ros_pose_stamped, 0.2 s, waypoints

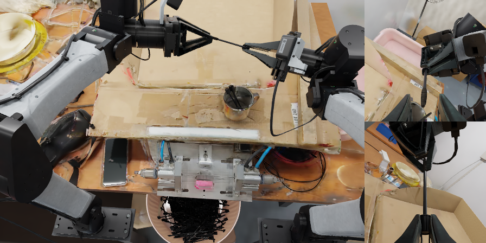R 344 -104 356, 27 96 4, 72 -23 66, 10. L 345 -4 386, 13 -98 -17, -86 -20 47, 25. Camera -81 -4 778, 48 7 -87, 7 -100 -4
right_pose: {position: {x: 0.3438, y: -0.1044, z: 0.3564}, orientation: {x: -0.369, y: -0.587, z: -0.691, w: 0.205}}
right_gripper: {position: 0.0100}
left_pose: {position: {x: 0.3452, y: -0.0036, z: 0.3860}, orientation: {x: 0.681, y: -0.346, z: 0.368, w: 0.530}}
left_gripper: {position: 0.0254}

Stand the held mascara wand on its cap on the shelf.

right_gripper: {position: 0.0049}
left_pose: {position: {x: 0.3458, y: -0.0116, z: 0.3848}, orientation: {x: 0.679, y: -0.350, z: 0.364, w: 0.532}}
left_gripper: {position: 0.0261}
